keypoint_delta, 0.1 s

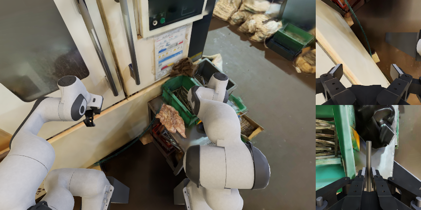R 312 911 500, 2 100 -7, 54 -7 -84, 9. L -344 823 422, 1 100 2, -2 2 -100, 85. Camera 1138, 1 85 53, 100 -1 0

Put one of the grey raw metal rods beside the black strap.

R491509471495499492486501508
